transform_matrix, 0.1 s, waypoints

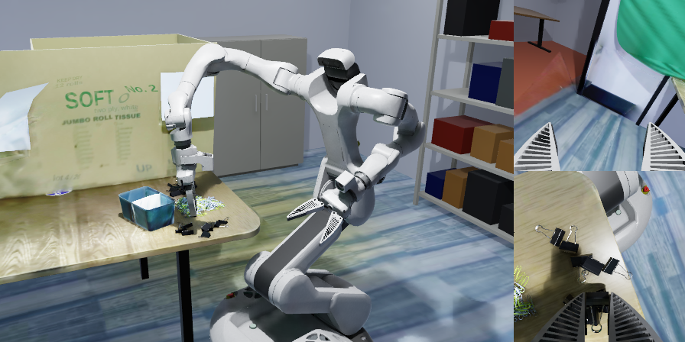R 339 -180 92, -8 5 -100, 57 82 0, 29. L 212 266 156, 93 2 -38, 14 -94 30, 119. Base. Camera 1108 1216 816, -56 -75 -34, -80 60 0
right matrix: -0.817 0.571 -0.080 0.339 0.569 0.821 0.052 -0.180 0.095 -0.003 -0.995 0.092; gripper: 0.029
left matrix: 0.347 0.144 0.927 0.212 0.336 -0.942 0.021 0.266 0.876 0.304 -0.375 0.156; gripper: 0.119
base: 0.000 0.000 0.000

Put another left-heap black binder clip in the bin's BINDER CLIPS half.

right matrix: -0.815 0.573 -0.089 0.337 0.570 0.820 0.063 -0.177 0.108 0.000 -0.994 0.095; gripper: 0.013
left matrix: 0.347 0.144 0.927 0.212 0.337 -0.941 0.021 0.266 0.875 0.305 -0.375 0.156
